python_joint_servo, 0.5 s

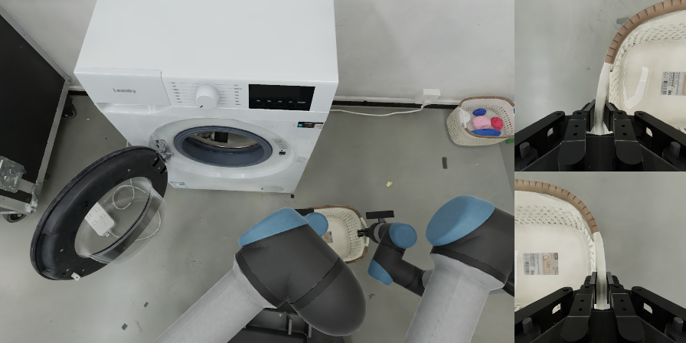R joints -206 -9 106 -195 -84 -33, 524 -334 217, 17 2 -99, 12 -99 0, 10. L joints -226 -12 93 -165 -86 -53, 492 -39 218, -2 13 -99, 11 -99 -13, 8. Camera 347 101 1374, 34 2 -94, 5 -100 0
right.servo_j([-3.600, -0.149, 1.842, -3.398, -1.474, -0.572])
right.gripper.move(0.010)
left.servo_j([-3.942, -0.211, 1.628, -2.884, -1.496, -0.920])
left.gripper.move(0.008)

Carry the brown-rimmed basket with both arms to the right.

right.servo_j([-3.813, -0.118, 1.807, -3.386, -1.459, -0.717])
right.gripper.move(0.000)
left.servo_j([-4.066, -0.144, 1.428, -2.752, -1.507, -0.974])
left.gripper.move(0.000)
